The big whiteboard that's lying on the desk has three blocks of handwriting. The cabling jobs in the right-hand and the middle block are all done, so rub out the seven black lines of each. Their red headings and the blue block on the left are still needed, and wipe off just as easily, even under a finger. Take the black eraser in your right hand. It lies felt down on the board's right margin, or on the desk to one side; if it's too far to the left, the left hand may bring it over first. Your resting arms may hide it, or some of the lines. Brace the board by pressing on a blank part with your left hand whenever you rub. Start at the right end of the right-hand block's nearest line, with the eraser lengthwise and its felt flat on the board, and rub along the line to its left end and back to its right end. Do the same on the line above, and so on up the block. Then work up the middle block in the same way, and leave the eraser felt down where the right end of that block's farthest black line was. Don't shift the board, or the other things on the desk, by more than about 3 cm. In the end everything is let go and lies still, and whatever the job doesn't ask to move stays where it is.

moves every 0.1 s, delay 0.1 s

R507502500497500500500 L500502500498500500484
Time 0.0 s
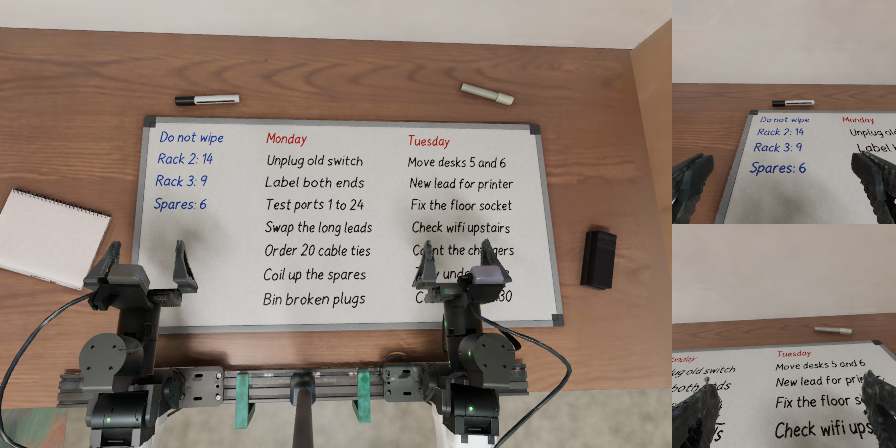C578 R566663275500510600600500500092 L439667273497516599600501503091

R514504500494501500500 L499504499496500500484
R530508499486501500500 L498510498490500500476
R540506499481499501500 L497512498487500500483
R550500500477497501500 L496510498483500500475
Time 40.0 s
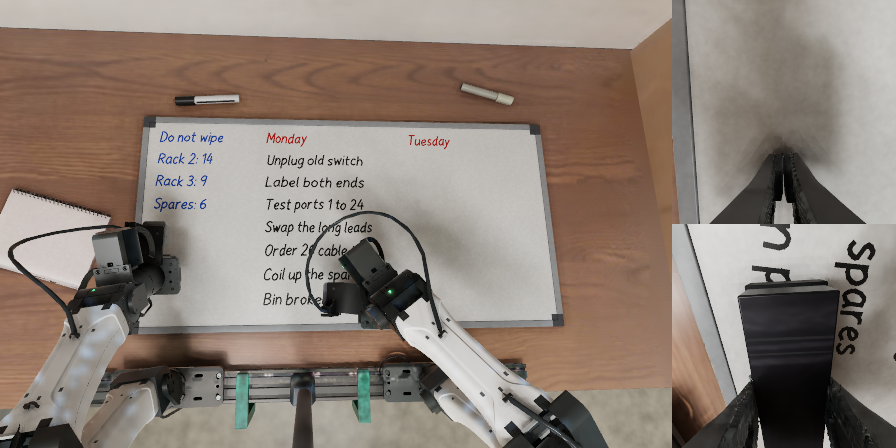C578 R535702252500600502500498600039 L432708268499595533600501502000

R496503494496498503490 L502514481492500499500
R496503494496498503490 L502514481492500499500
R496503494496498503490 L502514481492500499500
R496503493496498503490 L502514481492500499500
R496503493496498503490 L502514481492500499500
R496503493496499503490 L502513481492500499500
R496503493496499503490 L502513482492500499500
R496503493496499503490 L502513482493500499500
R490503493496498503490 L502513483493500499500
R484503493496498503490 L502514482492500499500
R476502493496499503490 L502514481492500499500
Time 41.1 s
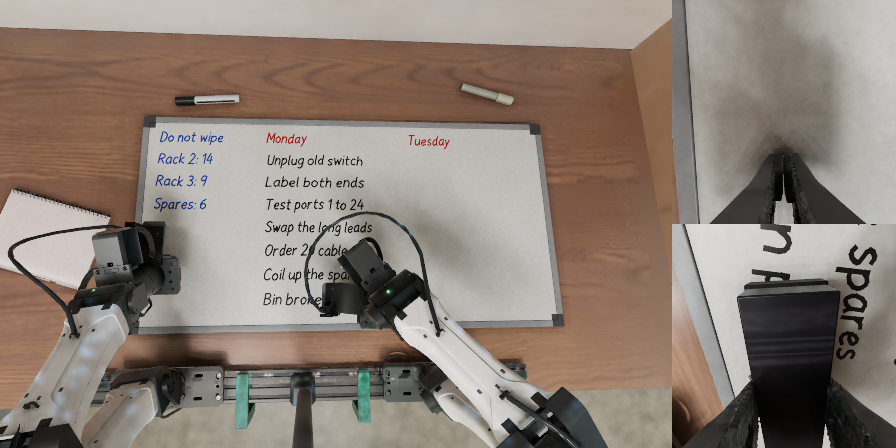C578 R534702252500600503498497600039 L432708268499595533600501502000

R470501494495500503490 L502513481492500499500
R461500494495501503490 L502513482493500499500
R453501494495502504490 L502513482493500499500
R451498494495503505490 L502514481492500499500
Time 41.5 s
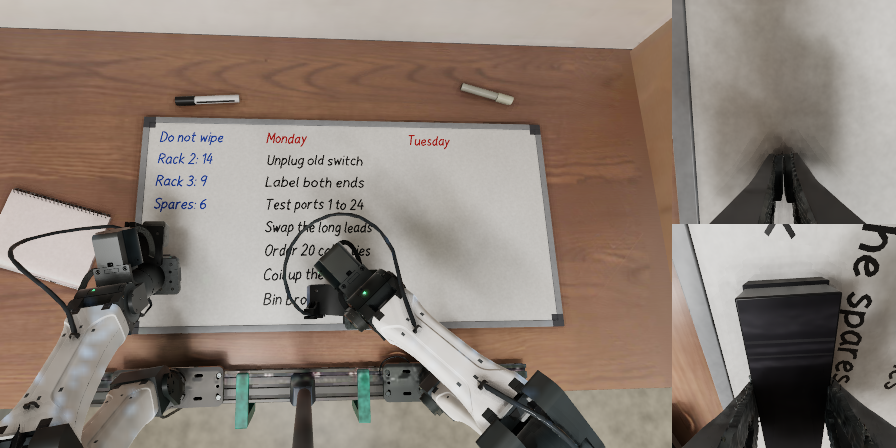C578 R527702252502600503496497600039 L432708268499595533600501502000

R450500494495503506490 L502514481492500499500
R448500494495503506490 L502514481492500499500
R443497493495503507490 L502514481492500499500
R435494494495503507490 L502514481492500499500
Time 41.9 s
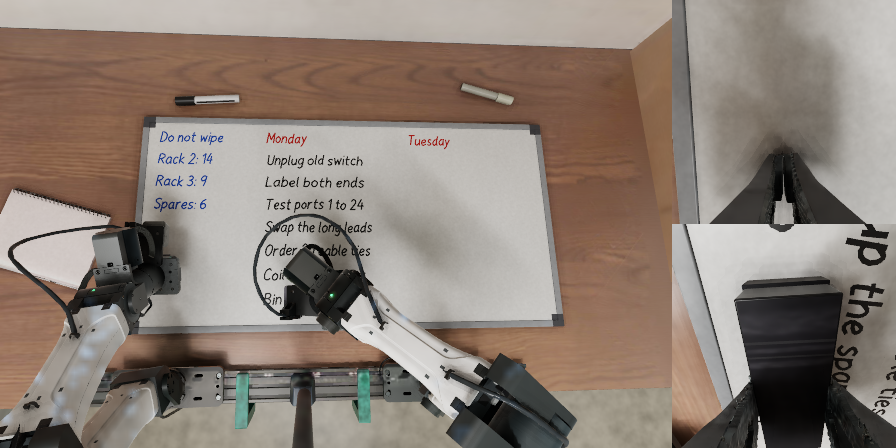C578 R518702252503600504495496600039 L432708268499595533600501502000

R417494494494504508490 L502513481492500499500
R428493495495504509490 L502513482492500499500
R458495495495506507490 L502513482493500499500
R460494497495505506490 L502513483493500499500
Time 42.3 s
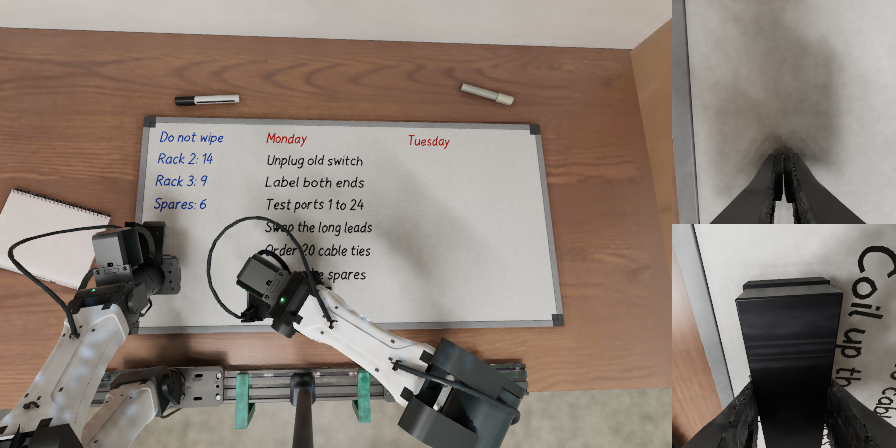C578 R501702252503600503496497600039 L432708268499595533600501502000

R449495496496503506490 L502514482492500499500
R449494495496502505490 L502514481492500499500
R479491495496502505490 L502513481492500499500
R508491496496502505490 L502513481492500499500
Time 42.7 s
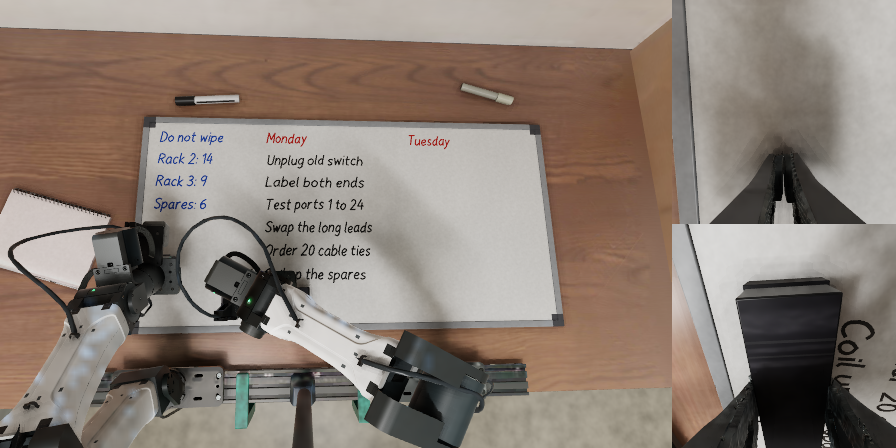C578 R489702251502600503496497600039 L432708268499595533600501502000

R526493497496502505490 L502513482493500499500
R538494496495501504490 L502513483493500499500
R540495499496501504490 L502514482492500499500
R539496498496500504490 L502514481492500499500
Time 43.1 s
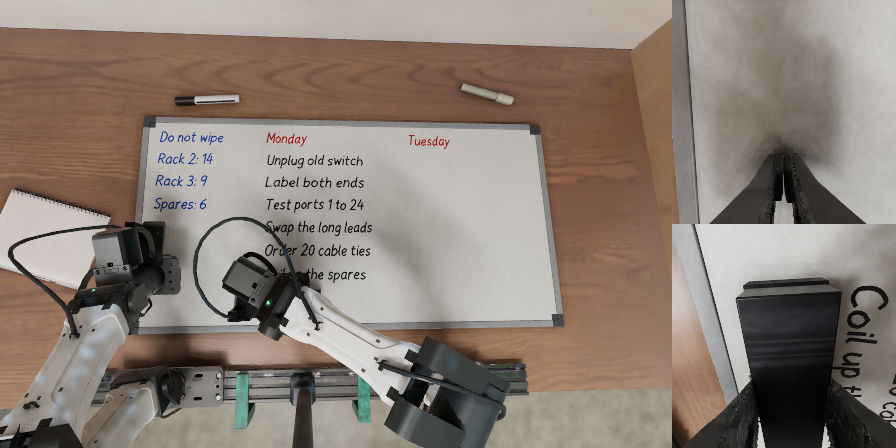C578 R500702251501600502499498600039 L432708268499595533600501502000

R539497498497499504490 L502513481492500499500
R540495497497498504490 L502513482493500499500
R539493497496498504490 L502513482493500499500
R539493497497498504490 L502514481492500499500
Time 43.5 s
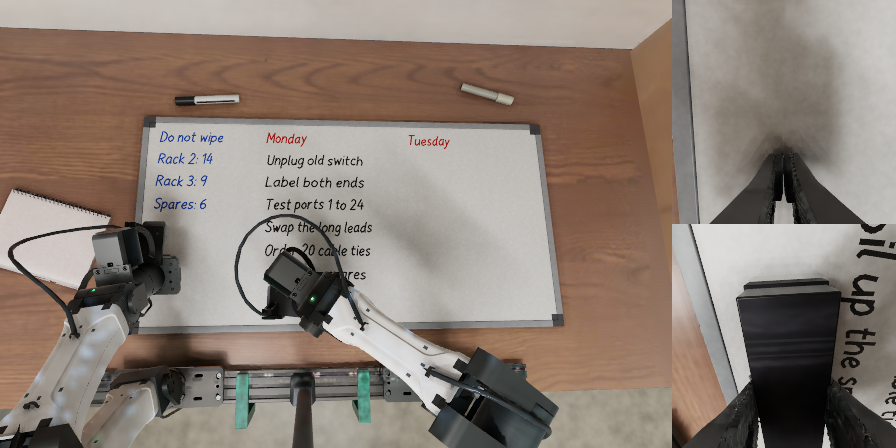C578 R514702251500600501500499600039 L432708268499595533600501502000

R538494497497498504490 L502514481492500499500
R536496497498497505490 L502514481492500499500
R535497502498497505490 L502514481492500499500
R536498505498496505490 L502514481492500499500
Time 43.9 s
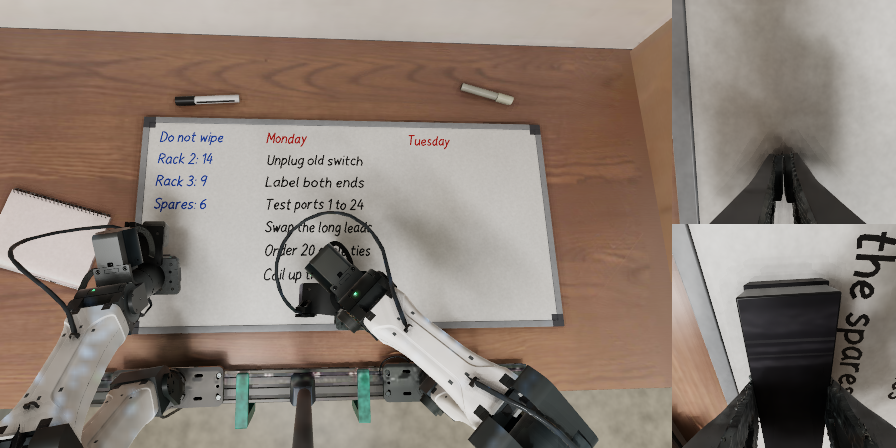C578 R528702252500600501502499600039 L432708268499595533600501502000

R525500503498496505490 L502514481492500499500
R512501513498495504490 L502513481492500499500
R504503526497496504490 L502513481492500499500
R501502528497497503490 L502513482493500499500
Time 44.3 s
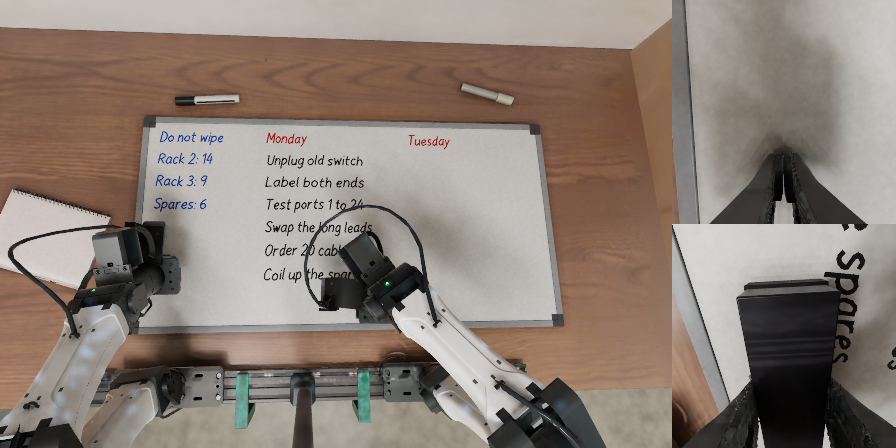C578 R534702256498600499501501600039 L432708268499595533600501502000

R485500525499497503490 L502513482493500499500
R472498522500497502490 L502514482492500499500
R471495521500498503490 L502514481492500499500
R464493511500498503490 L502514481492500499500
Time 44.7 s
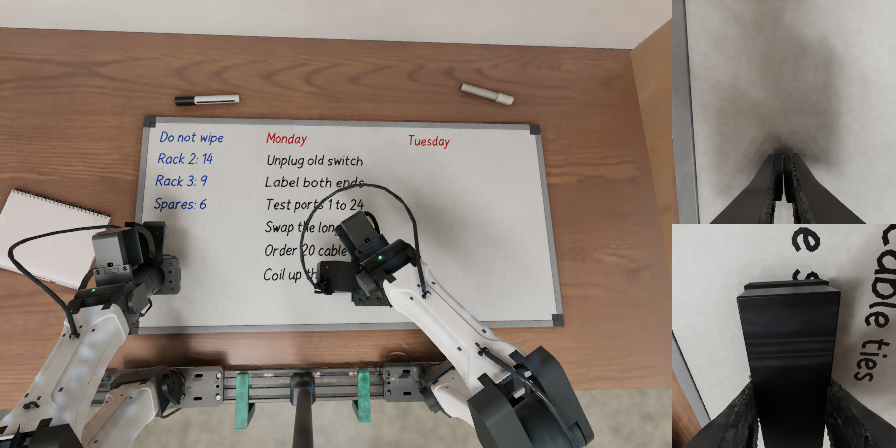C578 R532702261499600498499502600039 L432708268499595533600501502000

R451492510500499503490 L502513482493500499500
R451494505500501504490 L502513482492500499500
R451496503500503504490 L502514481492500499500
R450496503499504504490 L502513482492500499500
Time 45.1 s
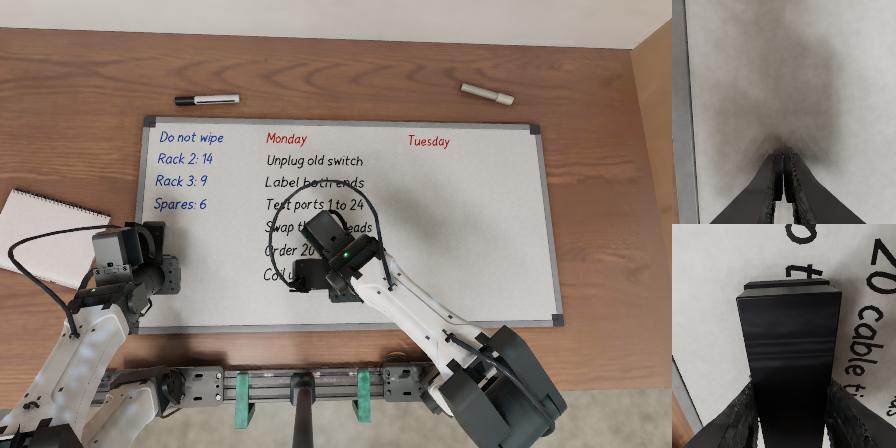C578 R518702263500600499496501600039 L432708268499595533600501502000

R451497503499503505490 L502513482493500499500
R451496502498503505490 L502513482493500499500
R450496500498503505490 L502513482492500499500
R449497499497503505490 L502514481492500499500
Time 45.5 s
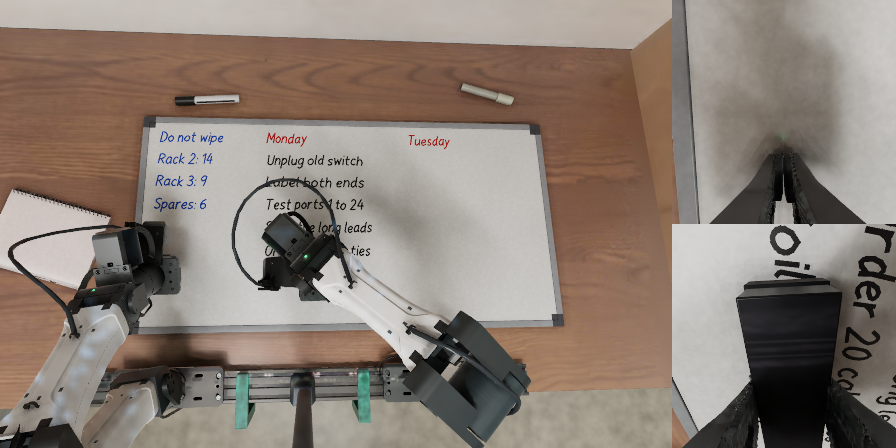C578 R504702264501600502496499600039 L432708268499595533600501502000

R449499497497503505490 L502513482493500499500
R448501497496503504490 L502513482493500499500
R450501497496502504490 L502514481492500499500
R479503496496502504490 L502514481492500499500
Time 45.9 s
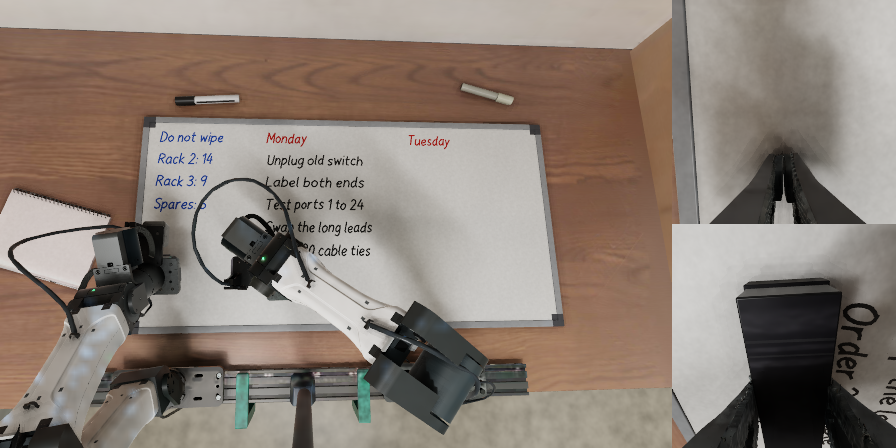C578 R490702264501600503497497600039 L432708268499595533600501502000

R509502495496502504490 L502514481492500499500
R527501494495502504490 L502514481492500499500
R540501493494501503490 L502514481492500499500
R549500494494501501490 L502514481492500499500
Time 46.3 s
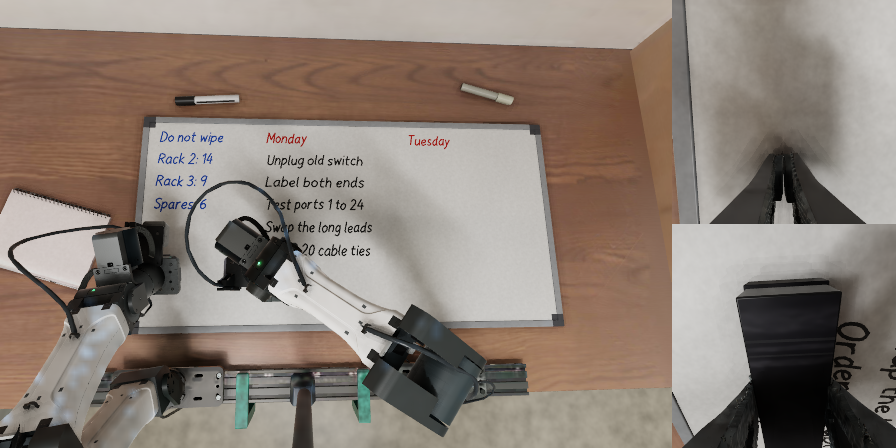C578 R492702264497600504498496600039 L432708268499595533600501502000

R547495496495500501490 L502513481492500499500
R545496496496499501490 L502513481492500499500
R544496497496498502490 L502513482493500499500
R543498497497498503490 L502513482493500499500
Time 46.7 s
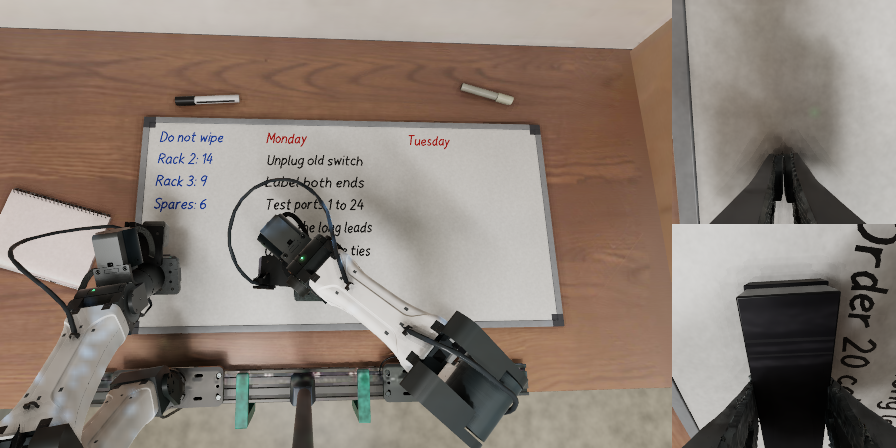C578 R509702263499600501500499600039 L432708268499595533600501502000

R542496498497498503490 L502514481492500499500
R542497497497498503490 L502514481492500499500
R541498497498497503490 L502514481492500499500
R541500500498497504490 L502514481492500499500
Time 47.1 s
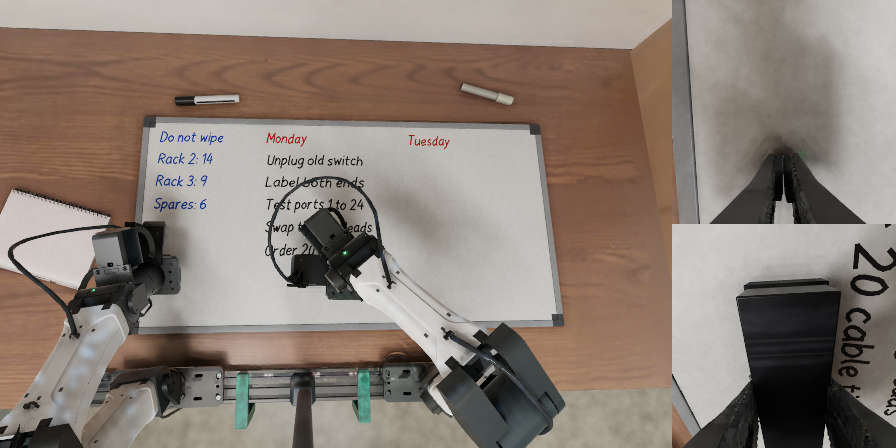C578 R524702264499600500501500600039 L432708268499595533600501502000

R541501504498497504490 L502513482492500499500
R529502503498497503490 L502513482492500499500
R518504513498496503490 L501513482493500499500
R511504525497496502490 L501513483493500499500
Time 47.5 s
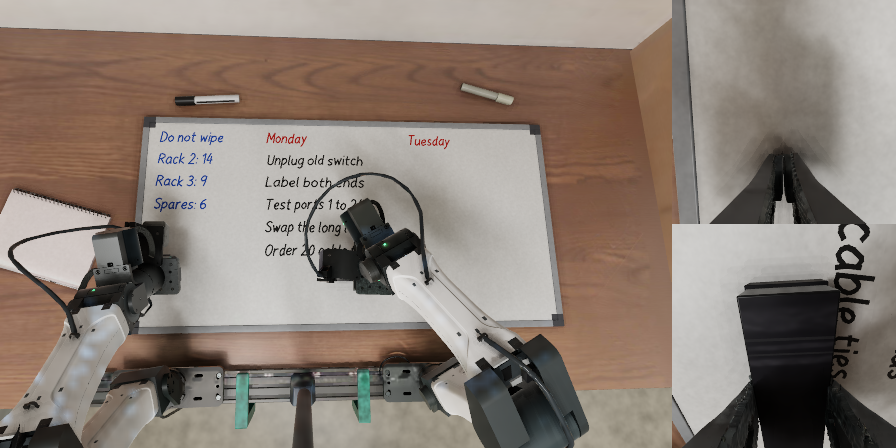C578 R533702267497600500500500600039 L432708268499595533600501502000

R508502526497498502490 L502513482493500499500
R491500522498498502490 L503514481492500499500
R475499517 L503514481492500499500
R474497514 L502514481492500499500
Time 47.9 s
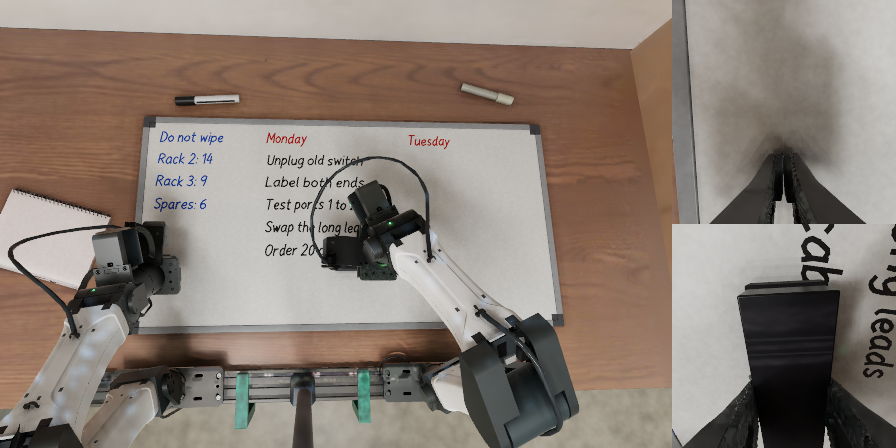C578 R533702274497600498498502600039 L432708268499595533600501502000

R466496509 L502514481492500499500
R459495504 L502514481492500499500
R452497503499501503490 L502513481492500499500
R450499502499502503490 L502513481492500499500
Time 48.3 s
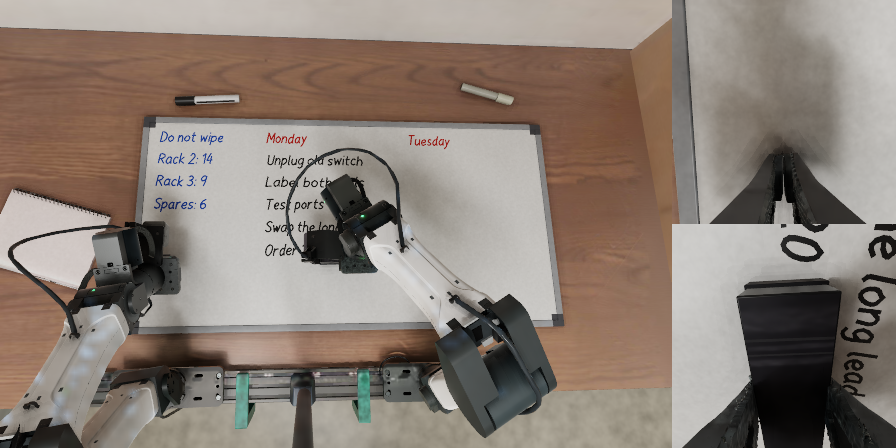C578 R522702275499600499496501600039 L432708268499595533600501502000

R450501501499503504490 L502513482493500499500
R451503500498503504490 L502513482493500499500
R450502499497503504490 L502514482492500499500
R448504498496503505490 L502514481492500499500
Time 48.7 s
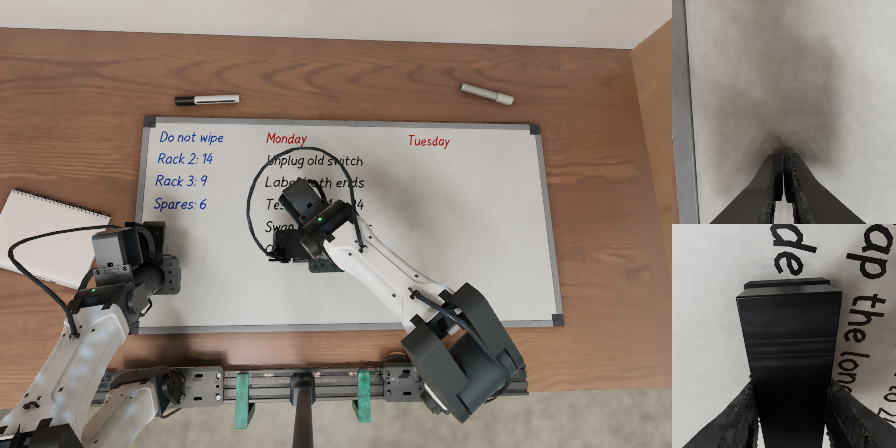C578 R509702277501600502496498600039 L432708268499595533600501502000

R448505496496503505490 L502514481492500499500
R447504495495503505490 L502513482492500499500
R447502494495502504490 L502513482492500499500
R447504493495502504490 L502513482493500499500
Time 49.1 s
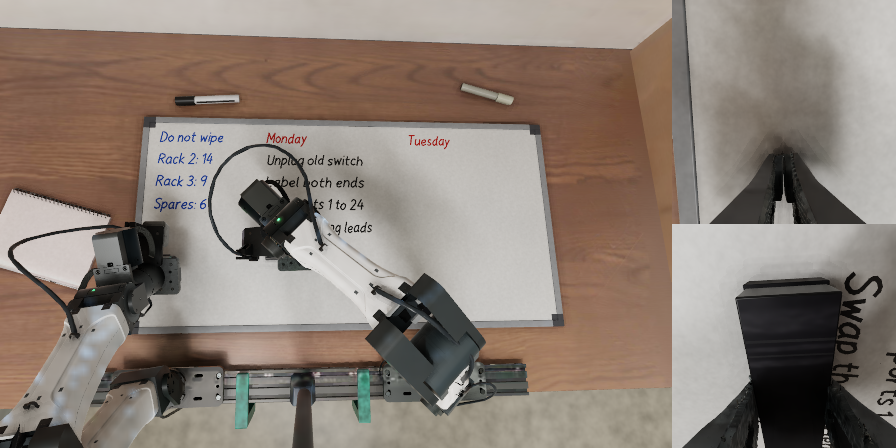C578 R494702277501600503496497600039 L432708268499595533600501502000

R478502493495502505490 L501512483493500499500
R508500493495503505490 L502513482493500499500
R528500493494502504490 L502514482492500499500
R540500492493502503490 L502514481492500499500
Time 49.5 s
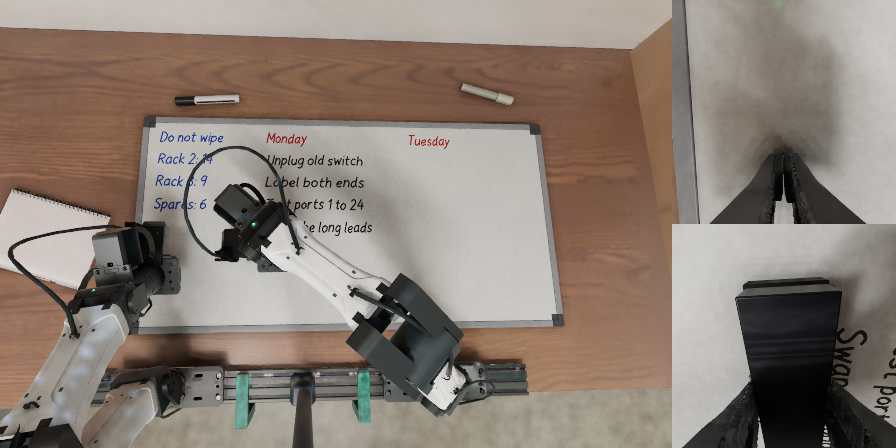C578 R491702276498600504497496600039 L432708268499595533600501502000

R547499495494501502490 L502513481492500499500
R547499496495500502490 L502513482493500499500
R547501496495499502490 L502513482493500499500
R547500496496499502490 L502514481492500499500
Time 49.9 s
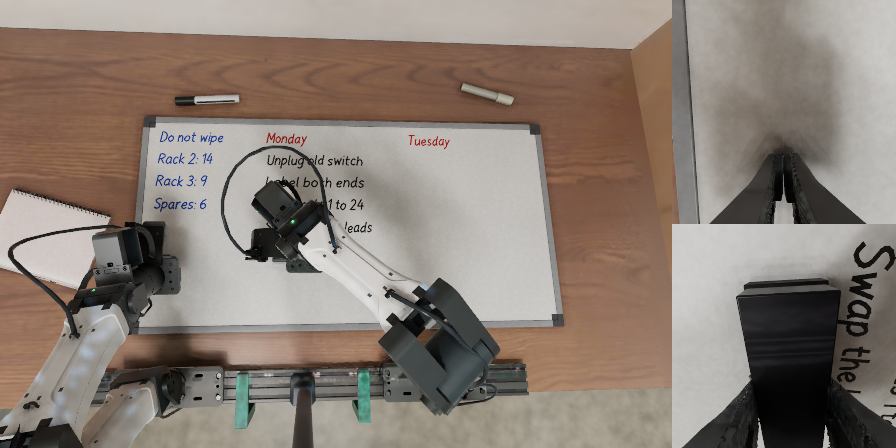C578 R505702276498600502499498600039 L432708268499595533600501502000

R547501496496499502490 L502514481492500499500
R547501495496498502490 L502514481492500499500
R548502495496498502490 L502514481492500499500
R547503495497498502490 L502514481492500499500
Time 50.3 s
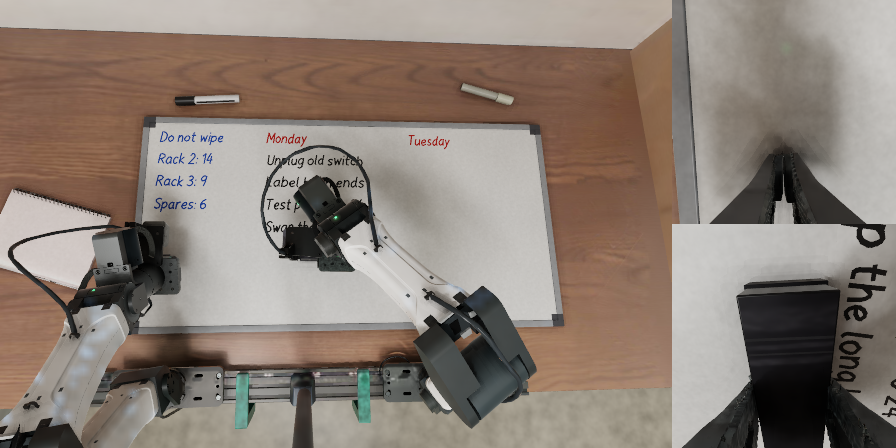C578 R520702277497600501500499600039 L432708268499595533600501502000

R546501498497498502490 L502513481492500499500
R547502500496498502490 L502513481492500499500
R547499502496498502490 L502513482493500499500
R542499515496498502490 L502513482493500499500
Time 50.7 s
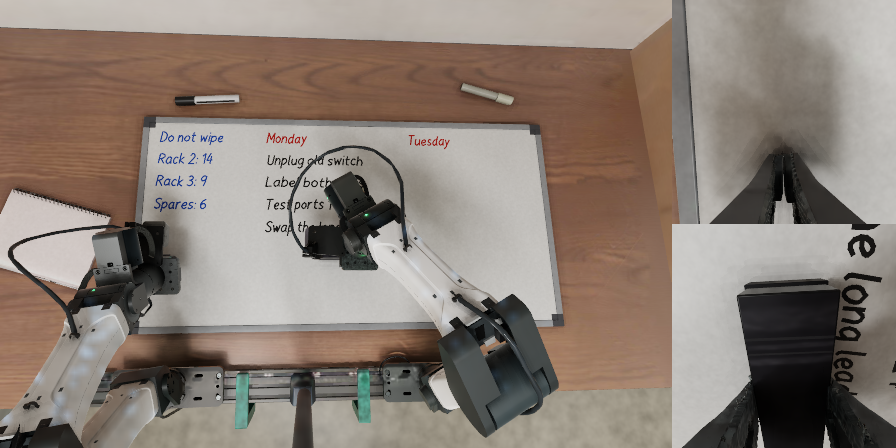C578 R529702278496600501501499600039 L432708268499595533600501502000

R518501526498496502490 L502514482492500499500
R506501525498496502490 L502514481492500499500
R489500522499498502490 L502514481492500499500
R473499517 L502513482492500499500
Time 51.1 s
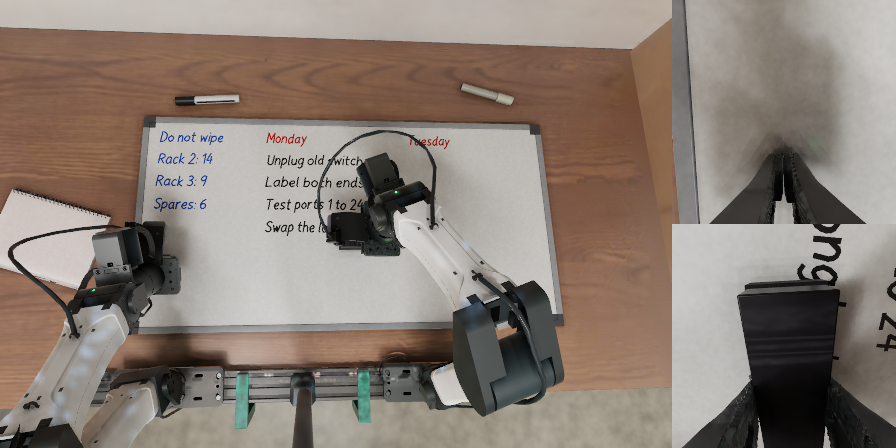C578 R536702284497600497499503600039 L432708268499595533600501502000

R466501516 L502513481492500499500
R458503509 L502513482493500499500
R454503504499501503490 L502513483493500499500
R451504501498501504490 L502514482492500499500
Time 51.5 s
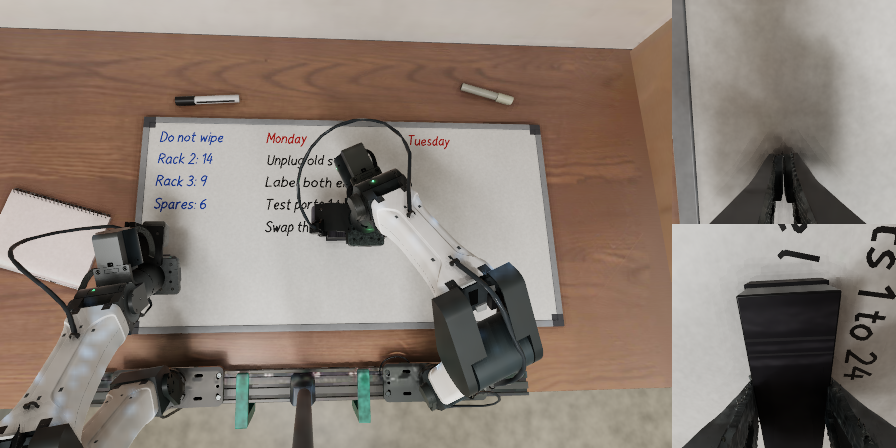C578 R528702288499600500497500600039 L432708268499594533600501502000

R449503499497502504490 L502514481492500499500
R448505497496502504490 L502513481492500499500
R443502495495502505490 L502513482493500499500
R434501496496502506490 L502513482493500499500
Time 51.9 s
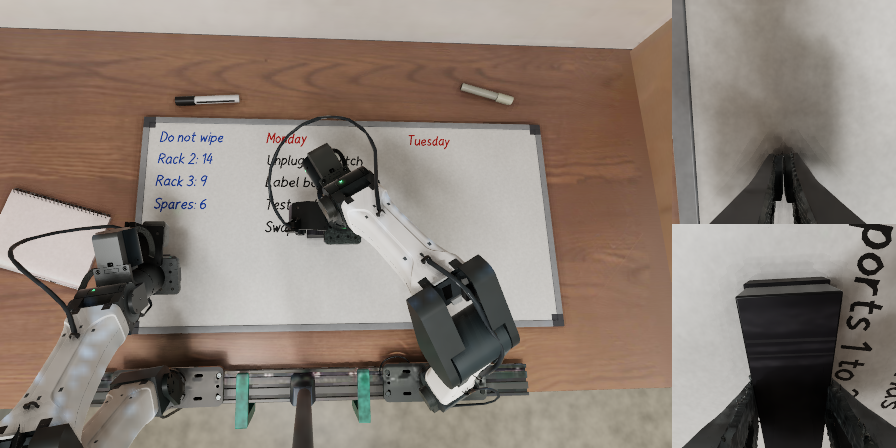C578 R515702290502600503496497600039 L432708268499594533600501502000

R433501492494502507490 L502514481492500499500
R428501495495503507490 L502514481492500499500
R442499492494503508490 L502514481492500499500
R441499494495503508490 L502514481492500499500
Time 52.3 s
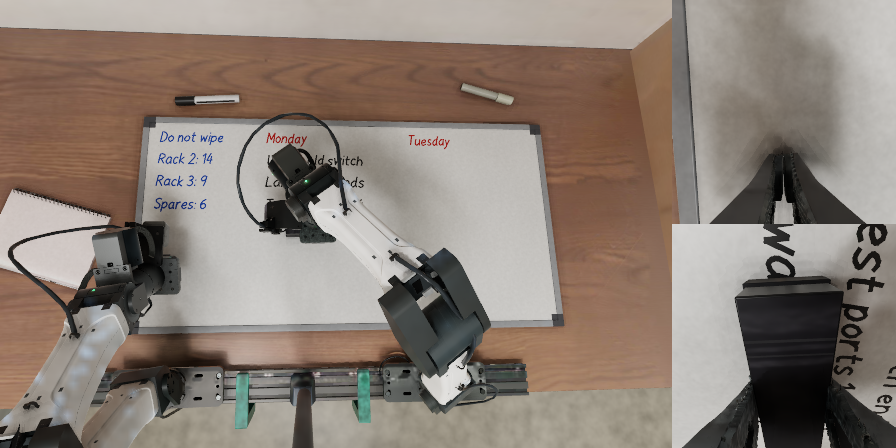C578 R501702290503600502496498600039 L432708268499594533600501502000

R460499492495503507490 L502514481492500499500
R470501497495504506490 L502513481492500499500
R473500496495502506490 L502513481492500499500
R474500495495501506490 L502513482493500499500
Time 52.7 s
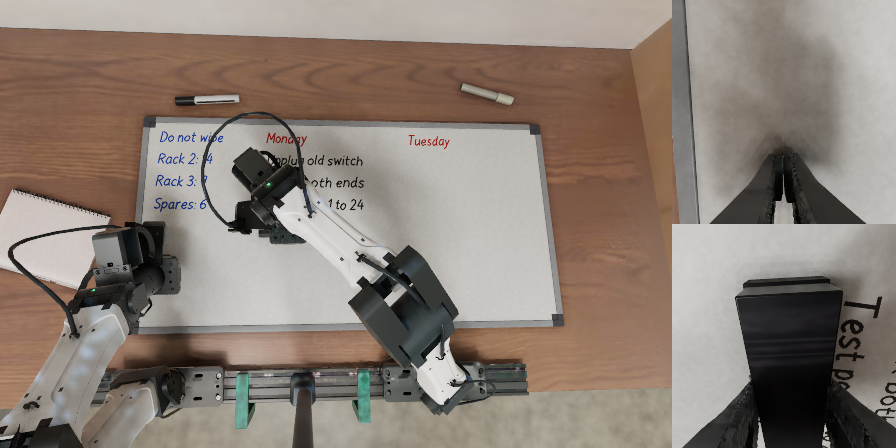C578 R494702289502600502498498600039 L432708268499594533600501502000

R476501495495501506490 L502513482493500499500
R478503495495501506490 L502514482492500499500
R479503494495500505490 L502514481492500499500
R478503494495500505490 L502514481492500499500
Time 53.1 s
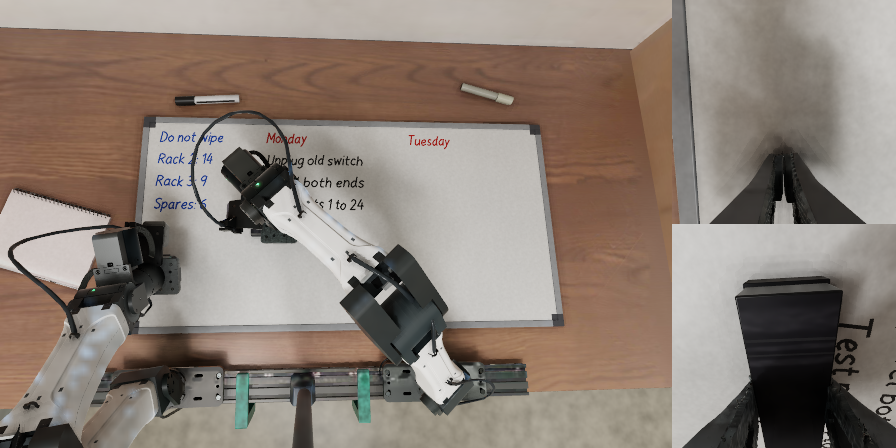C578 R490702290502600502498498600039 L432708268499594533600501502000

R478501494495500505490 L502513482493500499500
R482502494495500505490 L502513482492500499500
R486500494495500505490 L502514481492500499500
R488499494495500505490 L502513482492500499500
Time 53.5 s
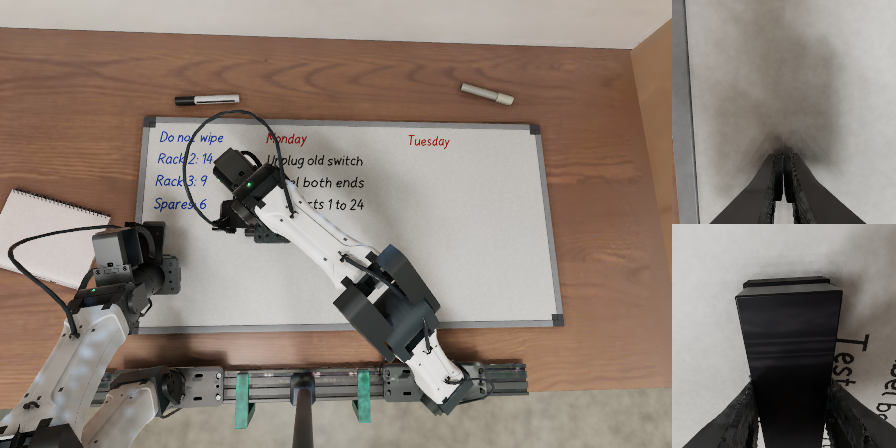C578 R487702289501600502498498600039 L432708268499594533600501502000

R488499494495500505490 L502513482493500499500
R500500500500500500490 L502513482493500499500
L502514481492500499500
L502514481492500499500
L502514481492500499500
L502514481492500499500
L502514481492500499500
L502513481492500499500
L502513481492500499500
L502513482493500499500
L502513482493500499500
L502514482492500499500
L502514481492500499500
R505506498498500502490 L502513481492500499500
R512510497496500503490 L502513482493500499500
R521509495494500504490 L502513482493500499500
R528508492491499505490 L502514481492500499500
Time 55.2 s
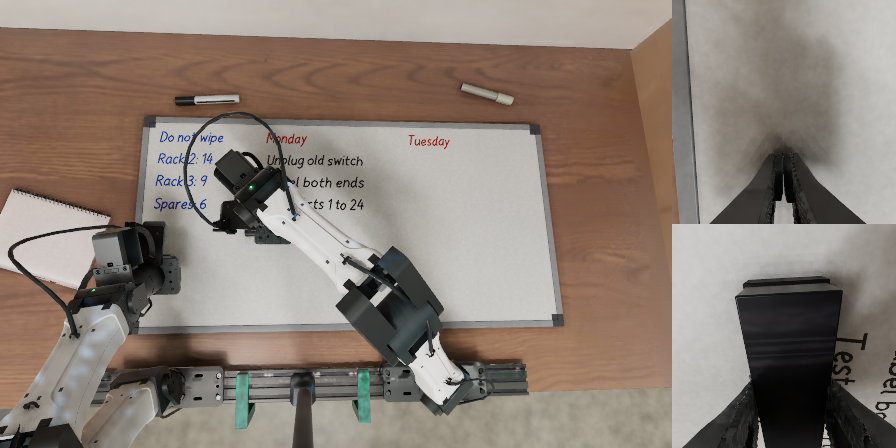C578 R487702289499600505498495600039 L432708268499594533600501502000

R542507493490500503490 L502514481492500499500
R551506494491500501490 L502514481492500499500
R551504494493499501490 L502514481492500499500
R551504494494499501490 L502514481492500499500
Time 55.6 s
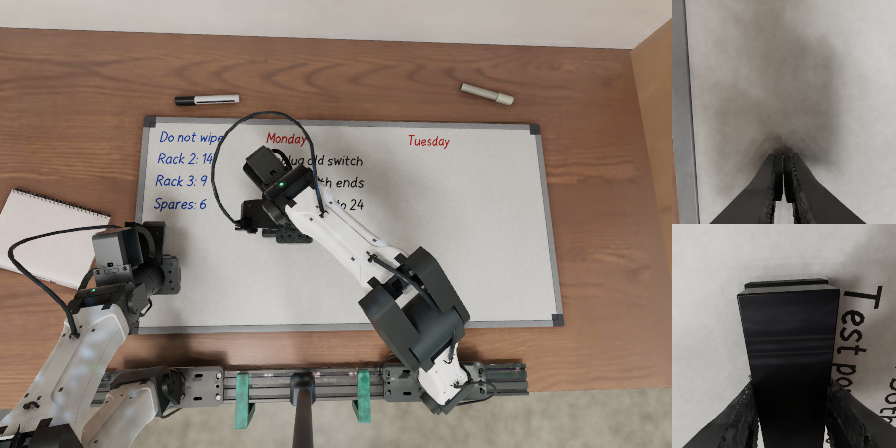C578 R499702289497600501499499600039 L432708268499594533600501502000

R558501495494499502490 L502513481492500499500
R566501494493499501490 L502513481492500499500
R556497497495499502490 L502513482493500499500
R549494495497497501490 L502513482493500499500
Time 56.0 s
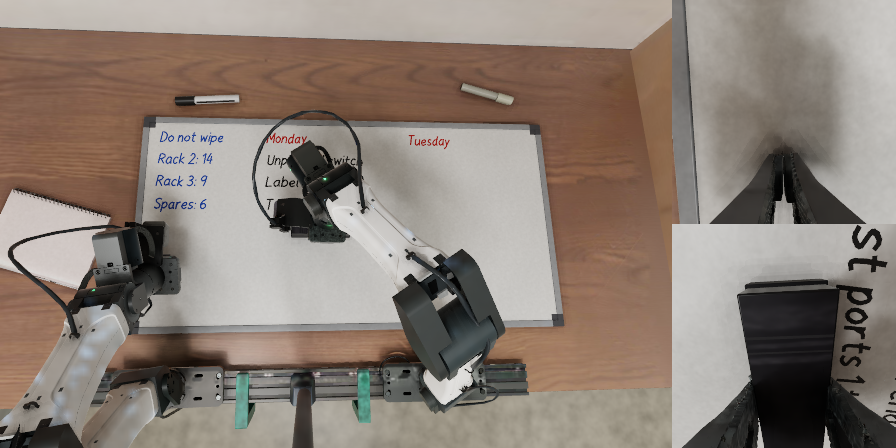C578 R515702289496600498499502600039 L432708268499594533600501502000

R548496496497498501490 L502514482492500499500
R547497501499498502490 L502514481492500499500
R547495504 L502514481492500499500
R545494505 L502513482492500499500
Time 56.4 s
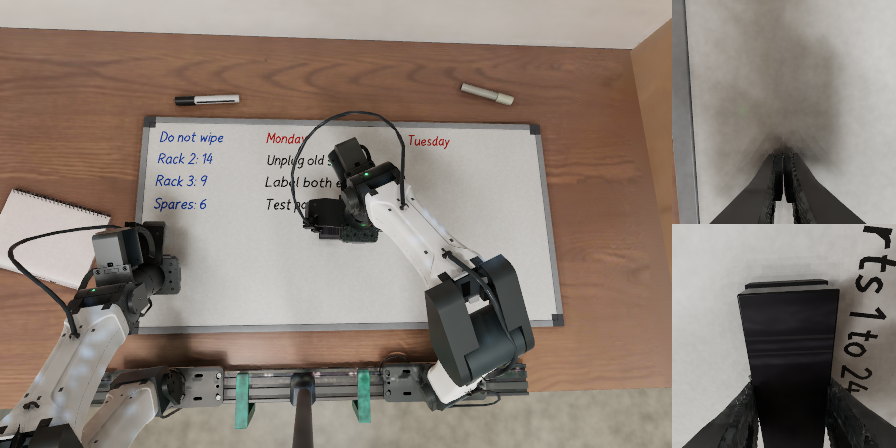C578 R527702289496600496500504600039 L432708268499594533600501502000

R526491517499497501490 L502513482492500499500
R508493529500497502490 L502513482493500499500
R496495533501497503490 L501512483493500499500
R482497529502499503490 L502513482493500499500
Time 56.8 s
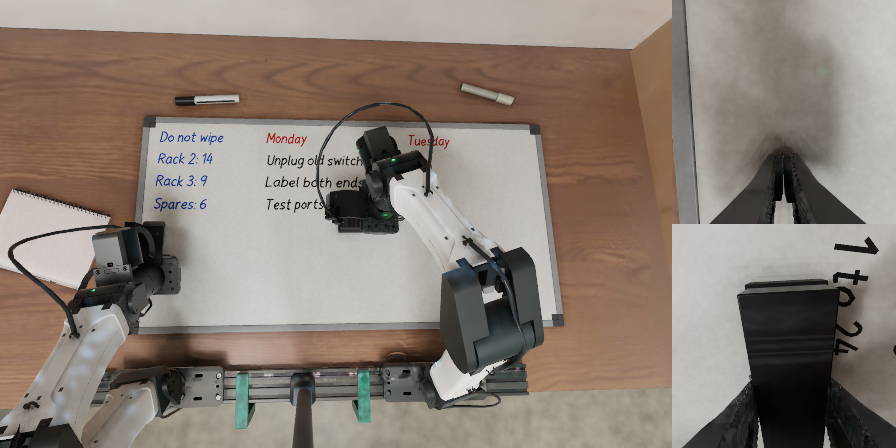C578 R535702296497600495498505600039 L432708268499594533600501502000

R471496521 L502514482492500499500
R473495516 L502514481492500499500
R465495509501500503490 L502514481492500499500
R460494505500501503490 L502513482493500499500
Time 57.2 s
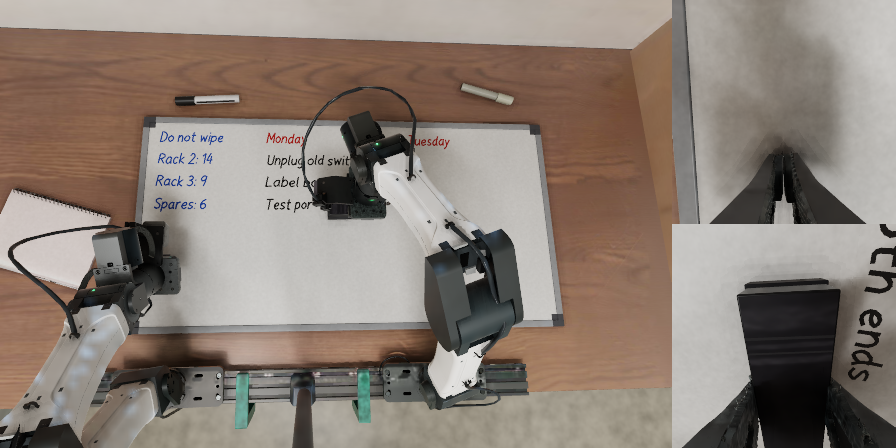C578 R528702300498600496497504600039 L432708268499594533600501502000

R455496504500502503490 L502513481492500499500
R452498503500502503490 L502514481492500499500
R452500503499503504490 L502514482492500499500
R453500502498503504490 L502513482492500499500
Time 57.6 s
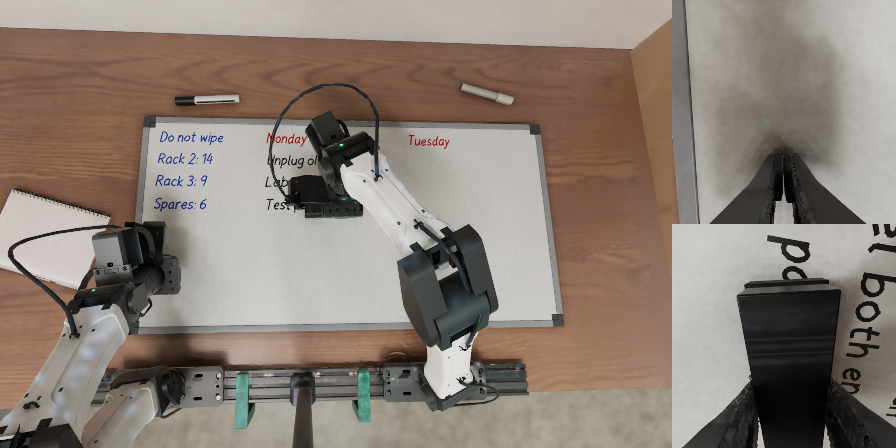C578 R516702301499600497495502600039 L432708268499594533600501502000

R452502500498503504490 L502513482493500499500
R450503499497503504490 L502513483493500499500
R450505498497502504490 L502513481492500499500
R450507497496502504490 L502514481492500499500
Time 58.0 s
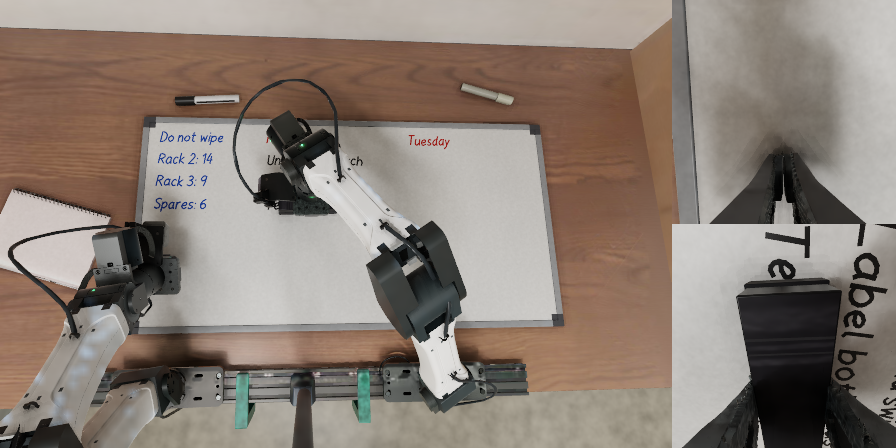C578 R500702302500600500496500600039 L432708268499594533600501502000

R450507495496502504490 L502513482493500499500
R450506494496502504490 L502513482493500499500
R479507493495502504490 L502514481492500499500
R508509493495502505490 L502514481492500499500
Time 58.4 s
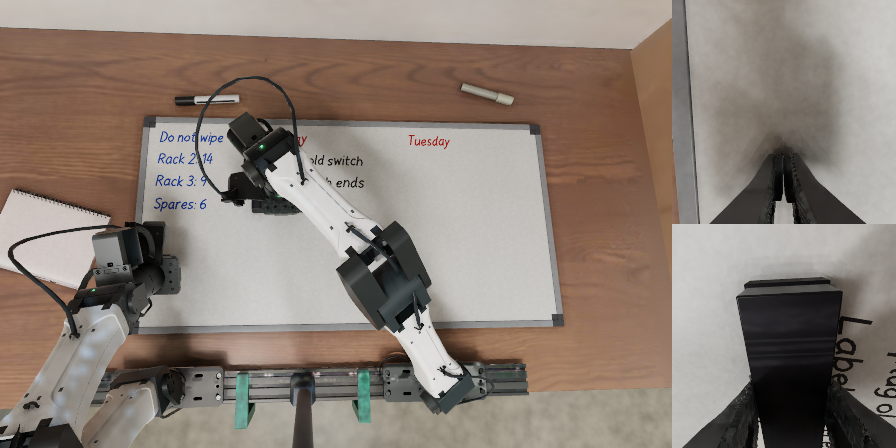C578 R488702302500600501497499600039 L432708268499594533600501502000

R527508493494501505490 L502514481492500499500
R539507492492501504490 L502514481492500499500
R551507493491501501490 L502514481492500499500
R550505495493500501490 L502513481492500499500
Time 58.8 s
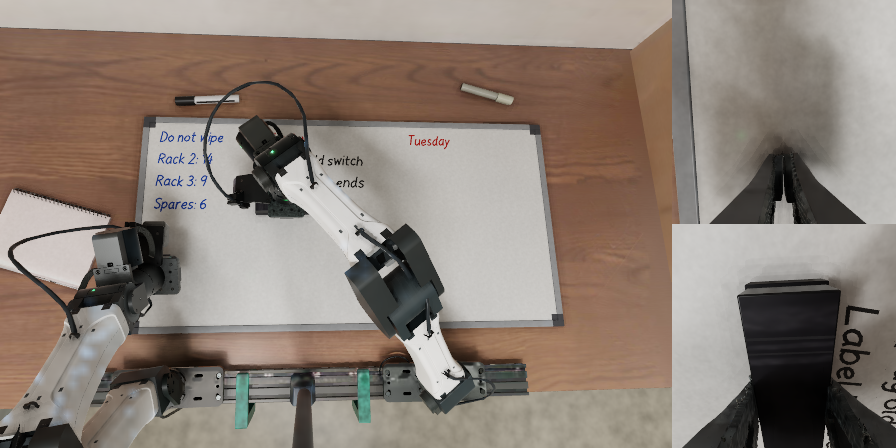C578 R494702301496600501497499600039 L432708268499594533600501502000

R550506495494500501490 L502513481492500499500
R551507495495500502490 L502513482493500499500
R550504495495500502490 L502513482493500499500
R561501498495500504490 L502514482492500499500
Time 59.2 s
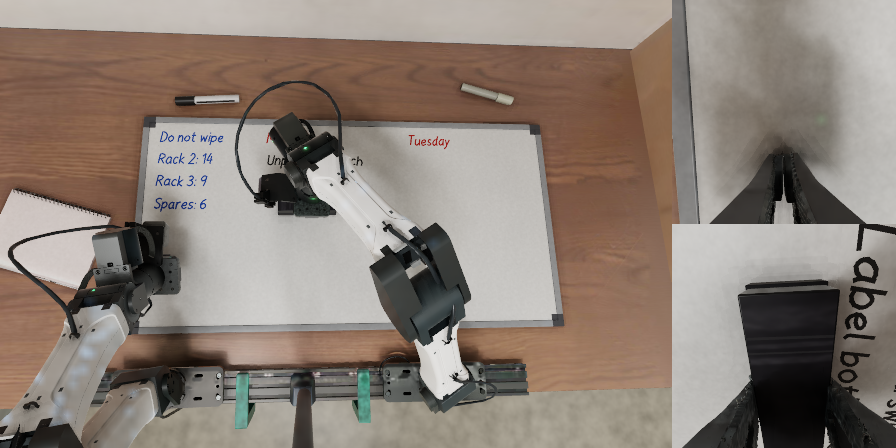C578 R504702301496600500497500600039 L432708268499594533600501502000

R571501495494500504490 L502514481492500499500
R557500497496500504490 L502514481492500499500
R545501497496498504490 L502513482492500499500
R544502502497497504490 L502513481492500499500
